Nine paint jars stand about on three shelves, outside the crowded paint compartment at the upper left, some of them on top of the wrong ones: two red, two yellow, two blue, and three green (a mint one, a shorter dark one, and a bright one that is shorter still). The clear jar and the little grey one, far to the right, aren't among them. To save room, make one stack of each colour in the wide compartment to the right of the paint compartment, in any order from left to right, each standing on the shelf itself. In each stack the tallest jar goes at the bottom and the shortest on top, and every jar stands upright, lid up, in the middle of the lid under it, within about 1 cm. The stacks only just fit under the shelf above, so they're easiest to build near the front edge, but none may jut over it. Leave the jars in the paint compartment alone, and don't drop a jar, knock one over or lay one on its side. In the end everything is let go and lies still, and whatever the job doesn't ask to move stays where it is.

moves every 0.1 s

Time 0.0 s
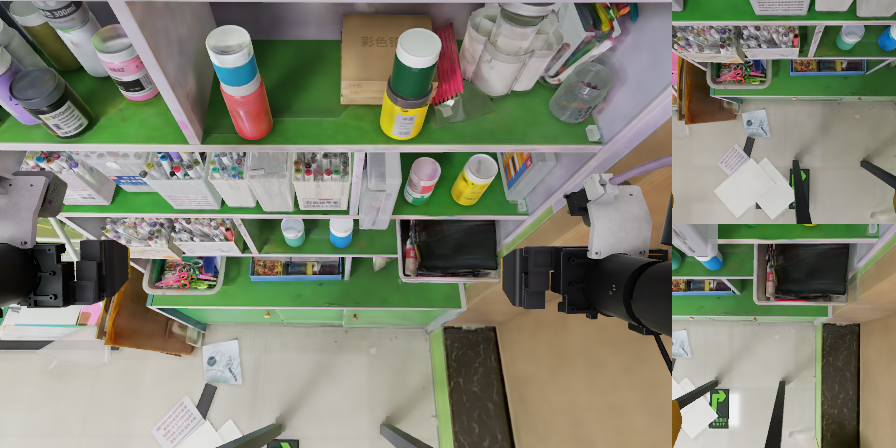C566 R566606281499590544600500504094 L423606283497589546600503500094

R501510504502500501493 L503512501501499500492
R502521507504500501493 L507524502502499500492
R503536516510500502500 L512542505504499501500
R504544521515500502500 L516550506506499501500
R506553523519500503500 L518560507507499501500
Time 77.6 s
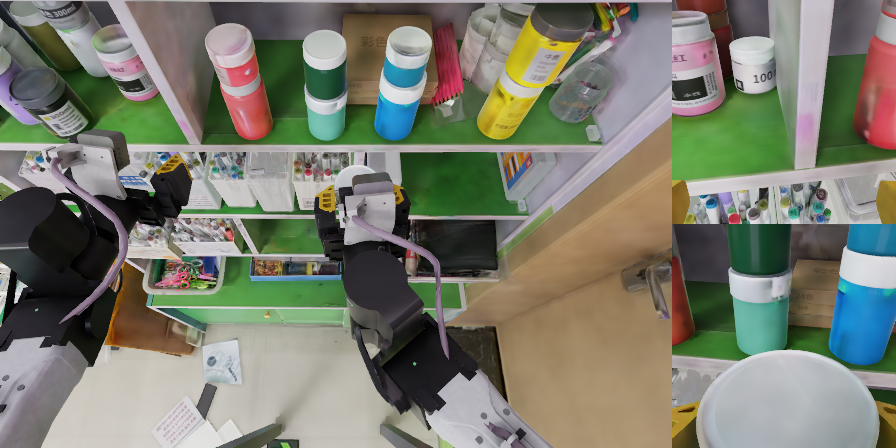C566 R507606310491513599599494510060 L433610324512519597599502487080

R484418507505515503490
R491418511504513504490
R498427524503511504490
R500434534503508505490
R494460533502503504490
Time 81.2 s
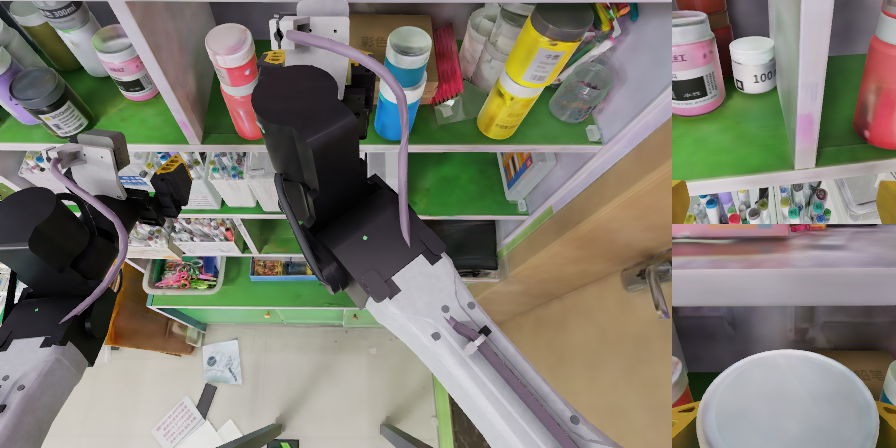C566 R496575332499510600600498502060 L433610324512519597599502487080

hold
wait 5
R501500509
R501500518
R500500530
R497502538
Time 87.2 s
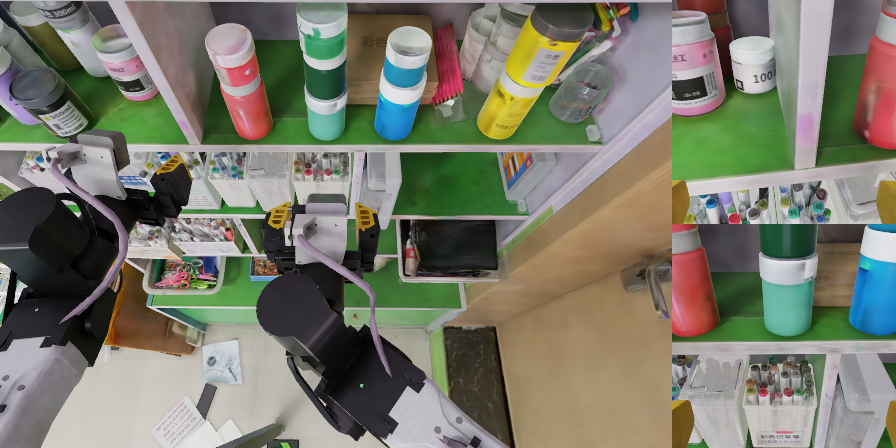C566 R497610303499518598600498501083 L433610324512519597599502487080

R500503499
R500502499
hold
hold
hold
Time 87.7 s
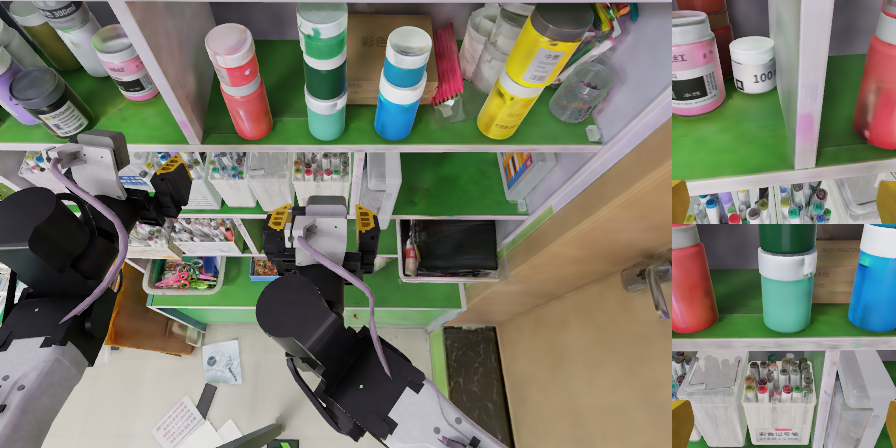C566 R497611302500519598600498501083 L433610324512519597599502487080

hold
hold
hold
hold
hold
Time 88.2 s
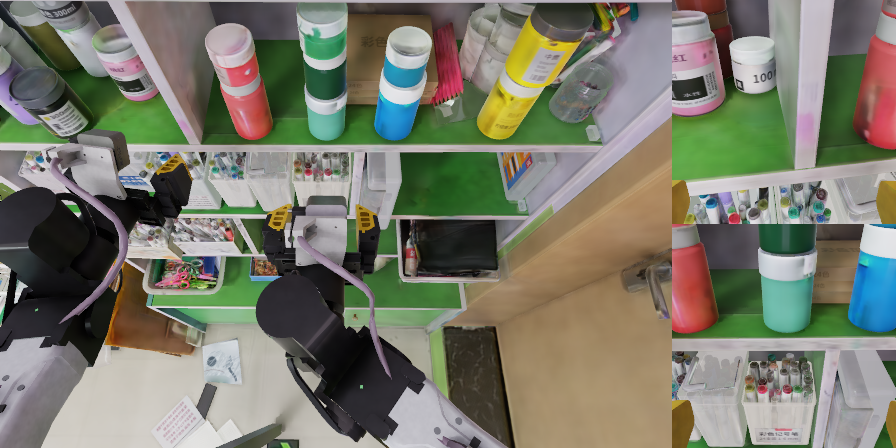C566 R497610302500519598600498501083 L433610324512519597599502487080

hold
hold
hold
hold
hold
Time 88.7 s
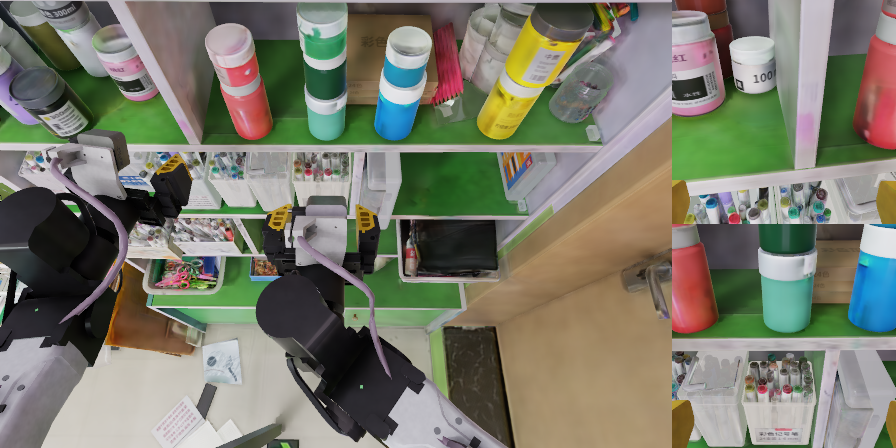C566 R497610302500519598600498501083 L433610324512519597599502487080

done
